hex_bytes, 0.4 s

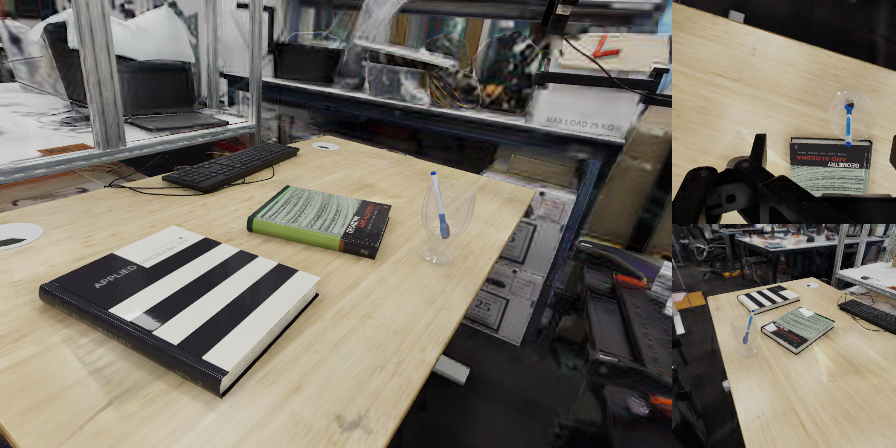R 318 -42 657, 3 99 15, -30 15 -94, 87. Camera 346, 5 43 90, 99 -11 0

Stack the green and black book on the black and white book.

357895B1B79884E1C8008
